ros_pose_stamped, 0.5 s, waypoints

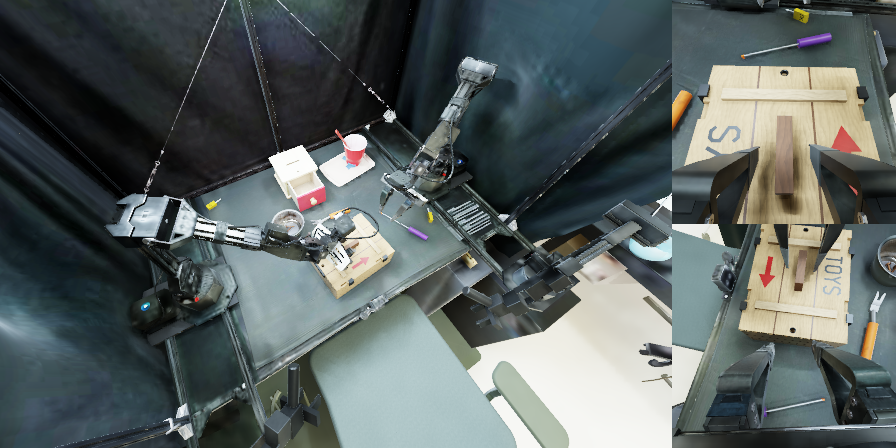R -125 -148 163, -18 67 -72, 97 25 -1, 40. L -139 3 117, 5 -72 -69, -100 -9 2, 41. Camera -434 216 837, 45 -26 -85, -50 -87 0
right_pose: {position: {x: -0.1251, y: -0.1484, z: 0.1629}, orientation: {x: -0.569, y: -0.732, z: -0.226, w: 0.299}}
right_gripper: {position: 0.0404}
left_pose: {position: {x: -0.1393, y: 0.0025, z: 0.1167}, orientation: {x: 0.681, y: -0.618, z: 0.284, w: 0.271}}
left_gripper: {position: 0.0410}

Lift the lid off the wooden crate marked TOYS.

right_pose: {position: {x: -0.1262, y: -0.1475, z: 0.1589}, orientation: {x: -0.567, y: -0.736, z: -0.224, w: 0.295}}
right_gripper: {position: 0.0416}
left_pose: {position: {x: -0.1390, y: 0.0068, z: 0.1010}, orientation: {x: 0.676, y: -0.630, z: 0.283, w: 0.255}}
left_gripper: {position: 0.0404}
